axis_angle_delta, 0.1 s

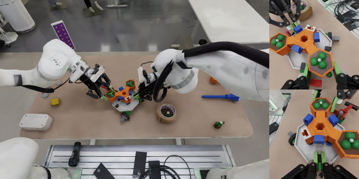R 380 2 84, -9 71 -70, 99 12 0, 9. L 377 144 102, -31 -64 -70, -90 44 0, 53. Camera -10 -1 721, 56 2 -83, 0 -100 -2

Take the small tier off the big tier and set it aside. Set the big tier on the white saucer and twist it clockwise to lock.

right position: 0.1 0.0 0.0; rotation: 0.36 -0.13 0.93 0.1; gripper: 2.5
left position: -0.1 -0.1 -0.1; rotation: 0.04 0.09 -1.00 0.5; gripper: 6.8
